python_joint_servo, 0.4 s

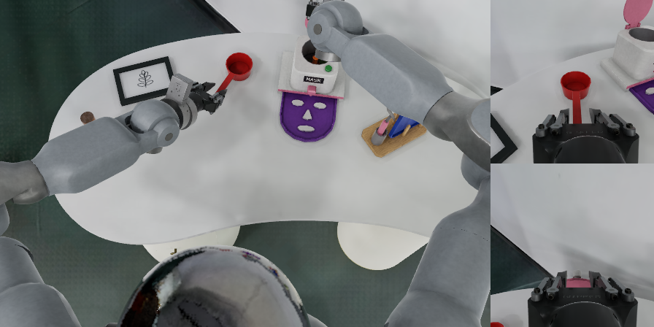R joints 18 65 -68 65 119 -20 46, 803 -177 211, 74 -7 -67, -10 -100 0, 36. L joints 11 -48 55 -84 -79 18 -19, 660 72 62, 69 -38 -62, -48 -88 0, 34. Camera 2 -20 1143, 39 2 -92, 4 -100 0
right.servo_j([0.318, 1.128, -1.192, 1.137, 2.075, -0.343, 0.801])
right.gripper.move(0.036)
left.servo_j([0.188, -0.839, 0.961, -1.462, -1.381, 0.314, -0.328])
left.gripper.move(0.034)

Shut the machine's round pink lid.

right.servo_j([0.331, 1.129, -1.216, 1.138, 2.091, -0.334, 0.794])
left.servo_j([0.185, -0.808, 0.955, -1.505, -1.390, 0.322, -0.340])
left.gripper.move(0.035)
